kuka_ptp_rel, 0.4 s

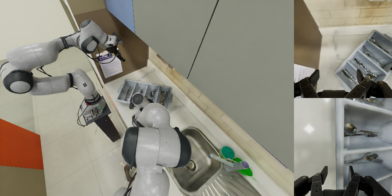R joints 34 25 21 -123 -55 166 -33, 355 126 103, 30 29 -91, 65 64 42, 56. L joints 7 -65 3 -163 -2 128 11, 351 466 393, 50 0 -86, -3 -100 -2, 89. Camera 84 -341 1009, 30 48 -82, 85 -53 0

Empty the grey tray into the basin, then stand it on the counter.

R: PTP_REL {A1 3.85, A2 6.72, A3 -4.22, A4 5.35, A5 -4.63, A6 1.56, A7 4.23}
